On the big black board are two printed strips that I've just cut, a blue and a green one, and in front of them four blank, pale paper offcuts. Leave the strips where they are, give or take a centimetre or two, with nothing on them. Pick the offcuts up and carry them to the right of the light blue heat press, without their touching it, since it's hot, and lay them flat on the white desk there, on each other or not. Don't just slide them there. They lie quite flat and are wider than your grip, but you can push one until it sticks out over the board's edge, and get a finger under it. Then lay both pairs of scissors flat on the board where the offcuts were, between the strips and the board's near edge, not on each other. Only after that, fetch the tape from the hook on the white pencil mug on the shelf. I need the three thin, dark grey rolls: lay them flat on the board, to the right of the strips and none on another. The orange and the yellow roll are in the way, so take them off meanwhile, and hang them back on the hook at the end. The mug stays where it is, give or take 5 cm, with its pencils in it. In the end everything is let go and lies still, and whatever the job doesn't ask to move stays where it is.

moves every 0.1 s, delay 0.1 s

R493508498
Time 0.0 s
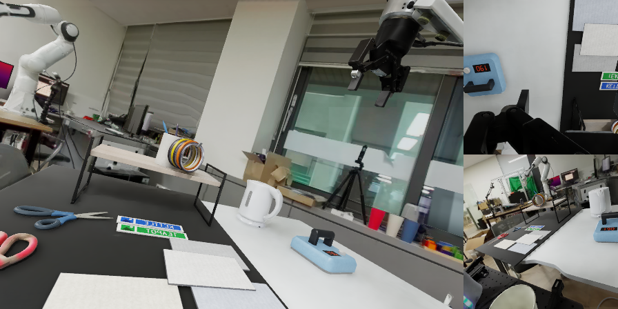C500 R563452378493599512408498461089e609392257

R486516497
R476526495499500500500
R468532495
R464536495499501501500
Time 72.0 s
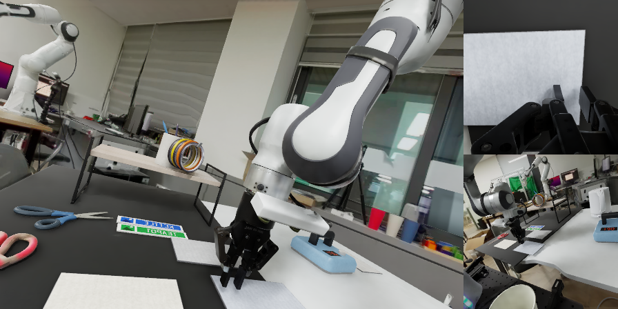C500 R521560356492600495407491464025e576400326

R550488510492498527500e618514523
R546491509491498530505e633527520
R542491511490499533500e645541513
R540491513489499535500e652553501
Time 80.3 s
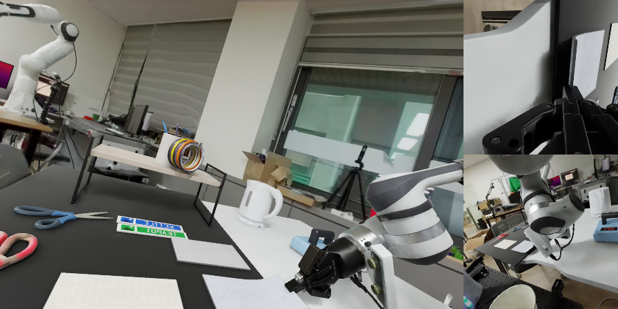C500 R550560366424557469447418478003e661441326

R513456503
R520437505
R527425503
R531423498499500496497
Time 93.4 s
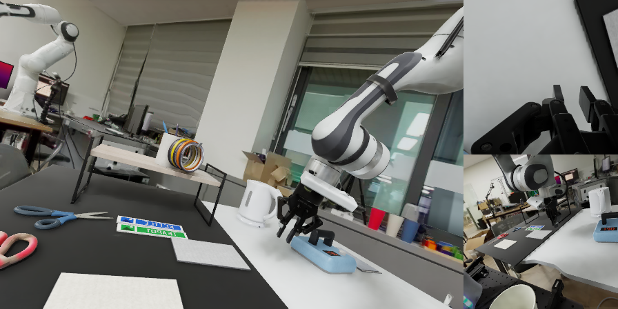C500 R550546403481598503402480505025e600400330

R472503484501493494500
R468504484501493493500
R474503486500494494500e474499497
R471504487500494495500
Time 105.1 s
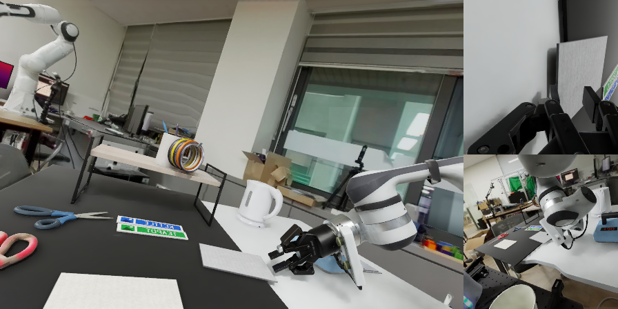C500 R546560393421559483442420489032e656448335

R501502506500498503500
R500501506500498502500
R500501506501498502500
R500502506501498502500
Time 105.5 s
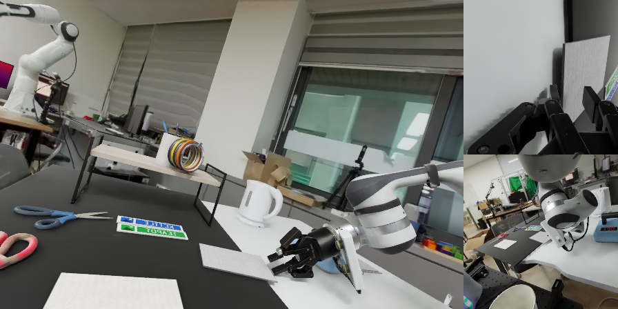C500 R546562393421558483442419490032e657450335

R501502506
R501501507
R501500507
R501500507
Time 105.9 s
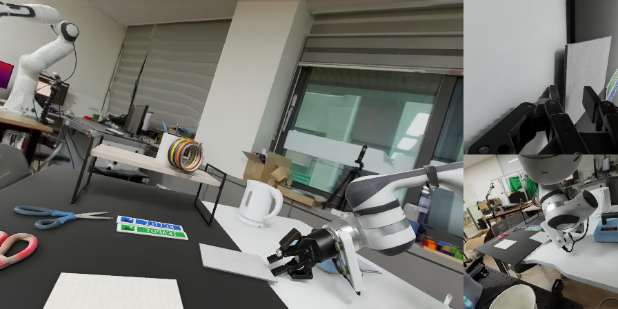C500 R546563393421558483443419489032e657451335

R501500507
R501500507
R501500507
R501500507
R501500507
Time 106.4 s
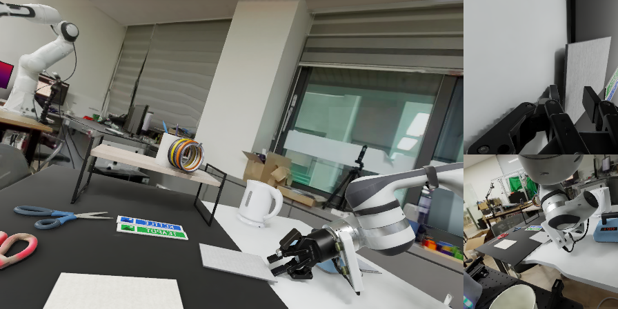C500 R546563393420558482443418489032e657451336

R501500506
R501499506
R501499506
R499499506
R496499505
R492499504
R489499502
R487499501
R486499501
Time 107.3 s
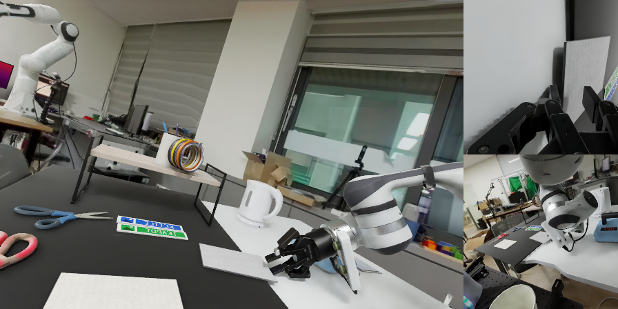C500 R544563393420558481444418488032e656451337

R486499501
R486499501
R489499502
R491499501
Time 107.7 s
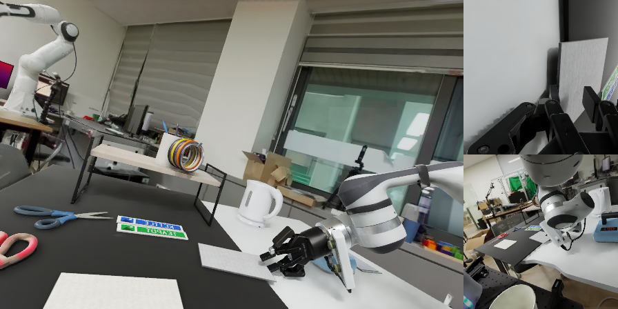C500 R540563393420557481444418487032e655452338

R491499501
R493499501
R495499501
R496498501499502500495
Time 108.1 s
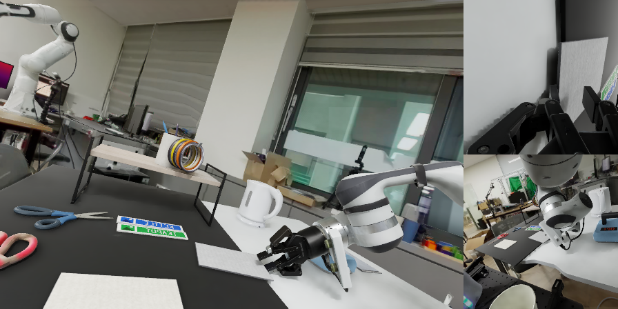C500 R539563393420557481445418486032e654452339

R497497501499502500495
R497495501499502500477
R498492502499502499481
R498491502499502499476
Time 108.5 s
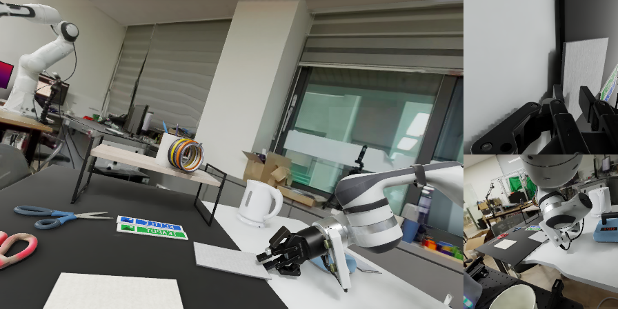C500 R538563393420557481445418487020e654453339

R498491502500502499485
R498491502500502499493
R498491502
R499491501
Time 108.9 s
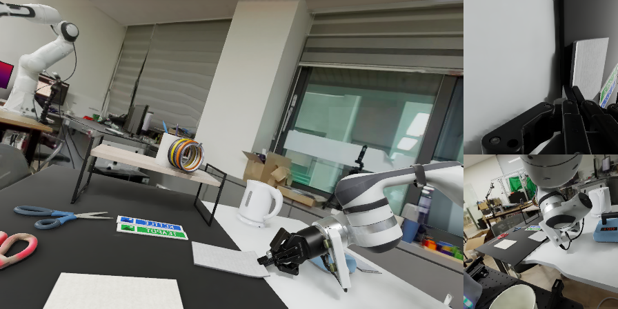C500 R538563393420557481445418487004e654453339

R499491501
R500492501
R501494500
R503496499
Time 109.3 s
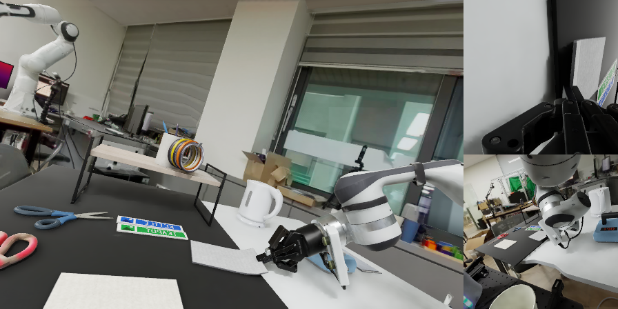C500 R537561393420557482445418487003e654452339

R504498498
R504499498
R503500499
hold
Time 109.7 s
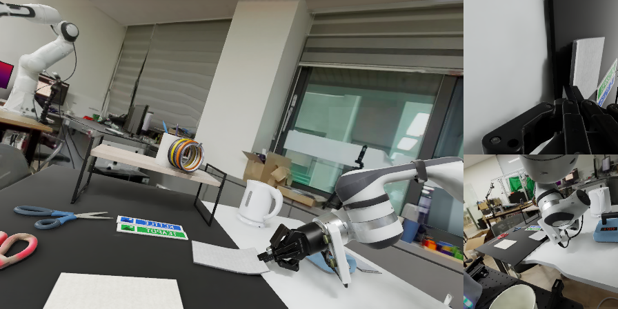C500 R538560393420558482444418488003e654451339

hold
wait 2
R502489501
R505477501
R512455502
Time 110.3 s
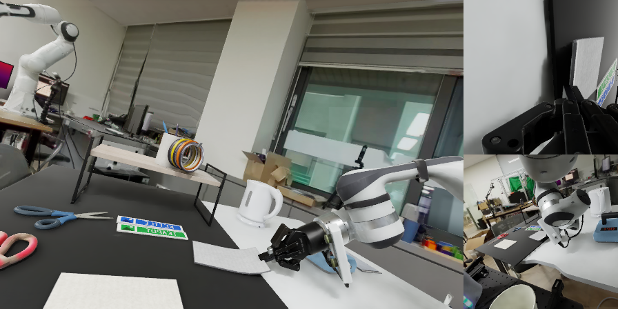C500 R538559394420558483444418488003e654449338

R519437501
R525426500
R528422498499498498497
R534427501499499497497
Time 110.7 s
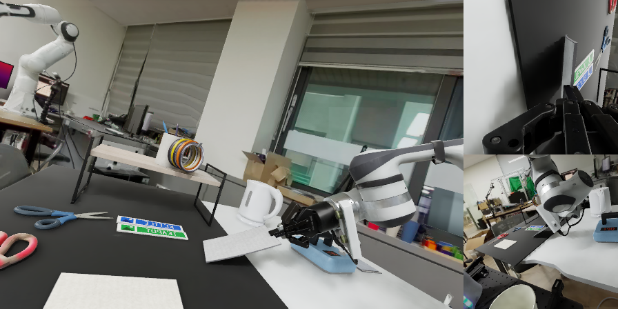C500 R541541396418556484446417488002e657441330

R538431506499500497497
R541449512499502497497e497462468
R542463518499503498497e496473477
R542474522499503499497
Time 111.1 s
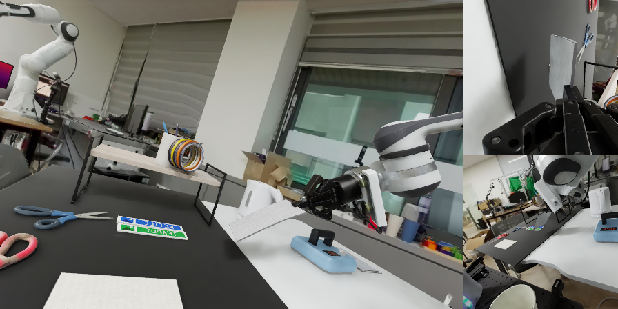C500 R551521399419557485444418489002e659429319

R532481521
R532482524500502500497
R534482527501503501498
R539480530501504501498
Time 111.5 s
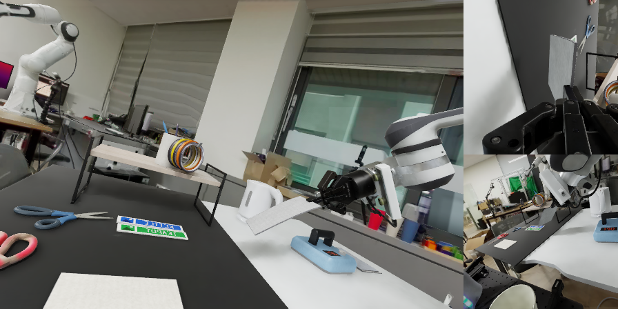C500 R561517404419558487443418492002e658426315

R535482526
R537483526500504500498
R538483527500505500498
R542483529499506500498
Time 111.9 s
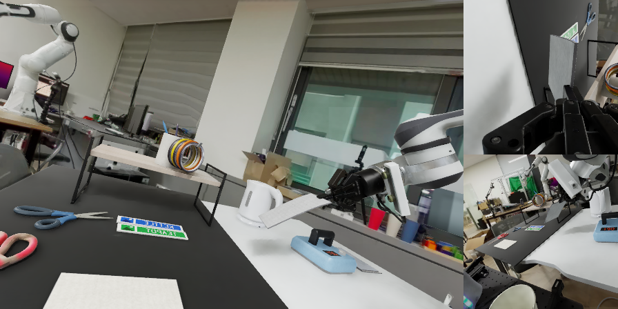C500 R570513411419558492443418495002e659426313

R537486524499505500498
R539488525499506500498e497495500
R541491526499508500498e497495500
R546492528499510500498
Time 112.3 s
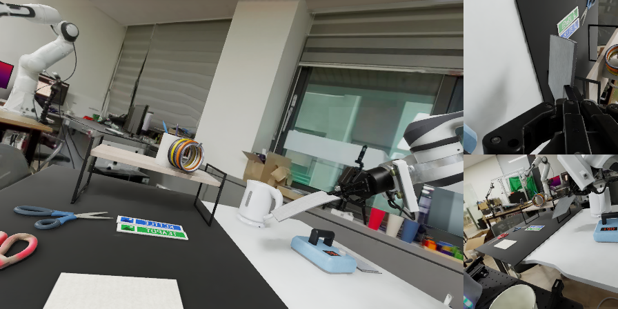C500 R579509419418557498443418499002e660425312

R540494523499508499498
R542495524499510499498
R543496525499513499498
R547497528499516499498
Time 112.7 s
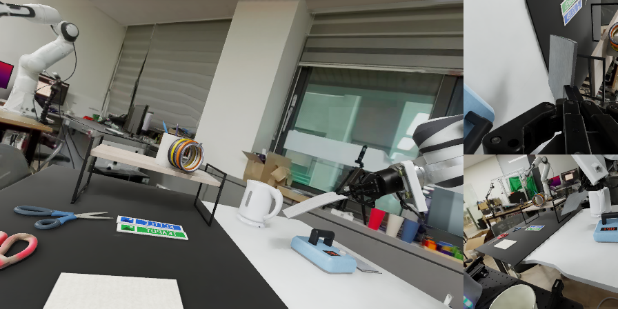C500 R589507426418557506443418505002e660425311

R539499523499513499498
R540500523499514499498
R543501526499516498498
R546501528500518498498e495493500
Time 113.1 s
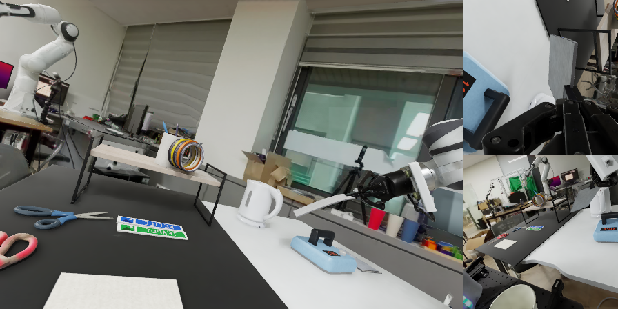C500 R599506432420557517444418514002e660425310

R549501529499519498498
R551502529499519498498
R550502528499519497498
R550501528499519498498
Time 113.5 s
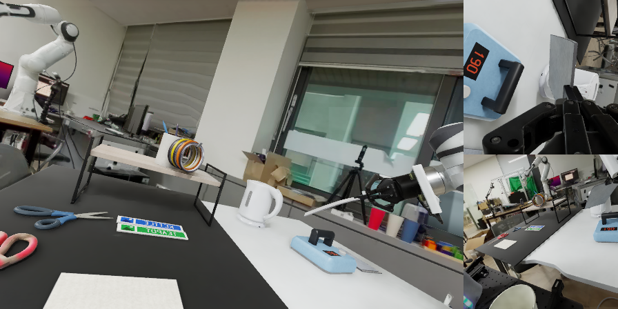C500 R610506440425558531447418524002e660424309

R550501528499520498498
R549502528499519498498
R550502528498519498498
R550502529498520498498
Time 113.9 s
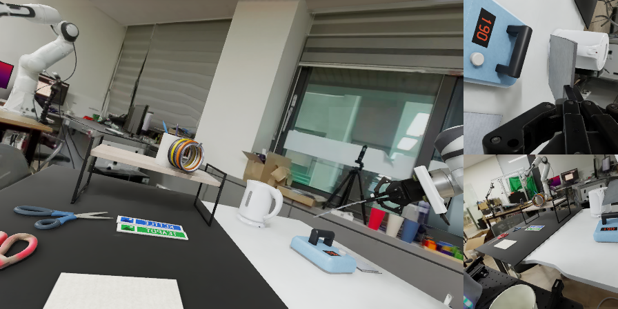C500 R623506448433559545452419534002e659423309

R549502529498519498498
R548503530498520498498
R549504531498520498498
R548505530498519499498
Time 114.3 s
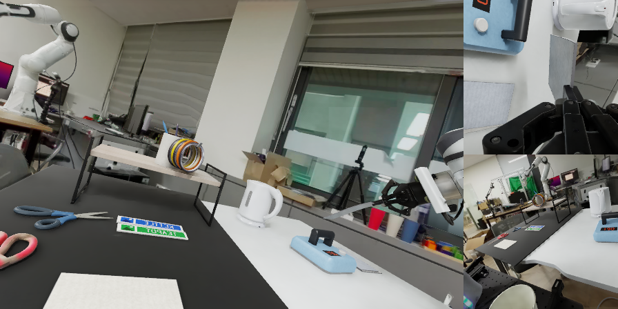C500 R635506455444560557459420543002e659423311

R546513528498518498498
R545521526497518498498e491506526
R544528525497518498498e492509529
R533523519497513499498
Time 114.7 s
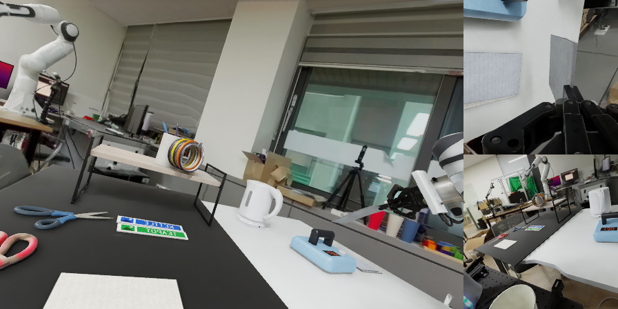C500 R647509463456561565467421551002e657424315

R525530514497510498498
R521537511497508498498
R519547509496507498498
R515543509497506500498
